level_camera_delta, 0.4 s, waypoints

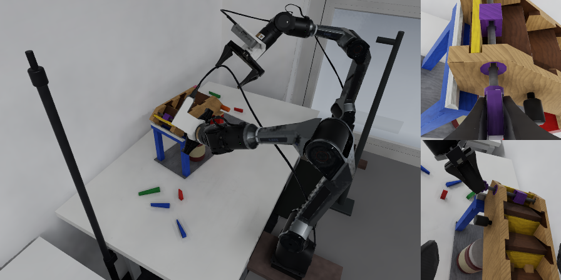R 62 423 847, -71 57 -42, -70 -44 57, 88. L -62 553 736, -38 47 79, 49 -62 61, 10. Camera 775, 0 63 78, 100 0 0

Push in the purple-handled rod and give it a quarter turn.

R500500500500500500501 L498500501500500501490
